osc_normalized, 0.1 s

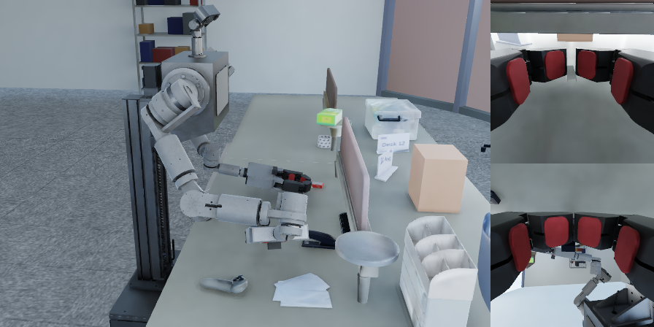R 362 -268 52, -22 84 -50, -97 -25 1, 1. L 517 204 61, 98 7 -17, 7 -100 -5, 2. Base. Head -7 49. Camera 492 -1762 868, -13 93 -34, 99 13 0

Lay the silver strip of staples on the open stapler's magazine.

[0.000, 0.000, 0.000, 0.000, 0.000, 0.000, 1.00, -0.063, -0.078, 0.003, 0.004, -0.007, -0.118, 1.00, 0.000, 0.000, 0.000, 0.000, 0.000]
